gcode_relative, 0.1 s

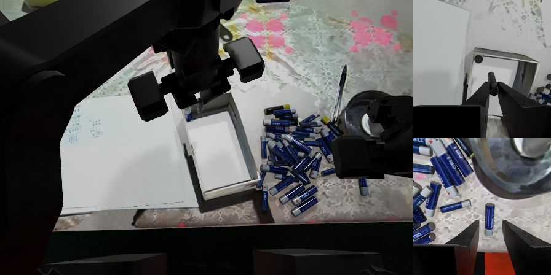R 204 -274 53, -1 1 -100, -1 -100 -1, 26. L 313 18 105, 0 -1 -100, 37 -93 1, 8. Camera 94 13 545, 33 -1 -94, -3 -100 0

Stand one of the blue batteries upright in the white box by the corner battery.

T1 G91 G1 X0.0 Y-0.5 Z-7.6 A0.2 B-0.3 C-0.5 S25.8
T2 G91 G1 X-0.4 Y0.5 Z-13.9 A0.2 B-0.1 C0.0 S2.5
